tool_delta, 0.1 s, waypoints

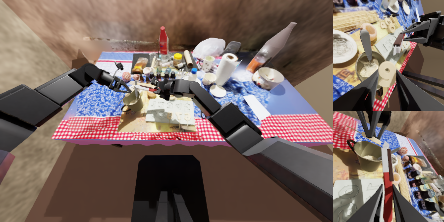R -64 408 371, -75 53 39, 20 -39 90, 21. L -209 389 352, 70 71 -2, 56 -58 -59, 37. Base. Camera 546, 0 87 50, 100 0 0

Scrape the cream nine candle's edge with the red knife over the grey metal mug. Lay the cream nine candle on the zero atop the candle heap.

R504504500500500500479 L500498494501501500463 B500500500
